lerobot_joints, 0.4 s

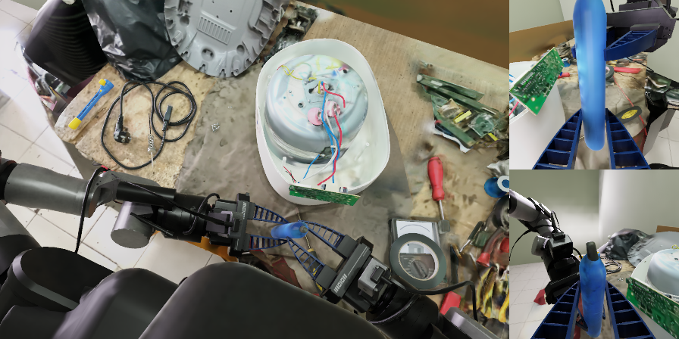R joints -15 -92 52 -140 -30 -31 -73, 229 -39 222, 26 97 1, 97 -26 0, 31. L joints -28 78 -67 -140 70 -9 124, 234 -14 146, 27 -95 -17, -96 -26 -10, 29. Camera 134 4 769, 30 13 -95, 39 -92 0
{"right_j1.pos": -14.8, "right_j2.pos": -92.3, "right_j3.pos": 52.3, "right_j4.pos": -139.7, "right_j5.pos": -29.8, "right_j6.pos": -30.7, "right_j7.pos": -72.9, "right_grip.pos": 30, "left_j1.pos": -27.9, "left_j2.pos": 77.8, "left_j3.pos": -66.6, "left_j4.pos": -140.0, "left_j5.pos": 70.2, "left_j6.pos": -8.6, "left_j7.pos": 124.0, "left_grip.pos": 28}

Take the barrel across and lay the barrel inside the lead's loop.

{"right_j1.pos": -14.8, "right_j2.pos": -92.2, "right_j3.pos": 52.3, "right_j4.pos": -139.7, "right_j5.pos": -29.7, "right_j6.pos": -30.7, "right_j7.pos": -72.9, "right_grip.pos": 0, "left_j1.pos": -26.6, "left_j2.pos": 77.6, "left_j3.pos": -65.1, "left_j4.pos": -139.9, "left_j5.pos": 67.4, "left_j6.pos": -7.9, "left_j7.pos": 121.4, "left_grip.pos": 0}
